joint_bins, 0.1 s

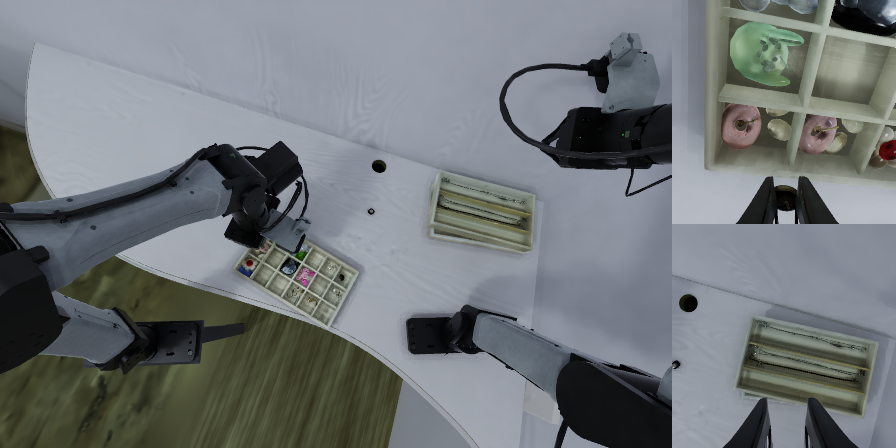R joints -14 76 98 -84 -5 -11, 269 -359 313, 47 -2 -88, -3 -100 1, 19. L joints -46 102 68 -58 0 66, 213 94 54, -3 3 -100, -93 36 3, 12. Camera 43 -16 668, 29 -8 -95, -2 -100 7

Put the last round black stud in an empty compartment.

128 128 128 128 128 128 50 124 127 126 129 128 127 20
